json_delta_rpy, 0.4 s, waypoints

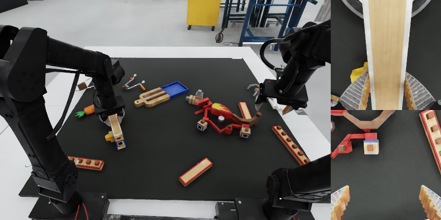R 242 -313 203, 24 -6 -97, -23 -97 0, 70. L 288 223 84, 2 -1 -100, 43 -90 2, 31. Camera -195 -3 566, 75 4 -66, 4 -100 -1

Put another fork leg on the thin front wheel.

{"right": {"position": {"x": 0.0, "y": 0.2, "z": 0.0}}, "left": {"position": {"x": -4.5, "y": 1.1, "z": -21.5}, "rotation": {"roll": 0.9, "pitch": 4.1, "yaw": 0.0}, "grip": 0.00}}
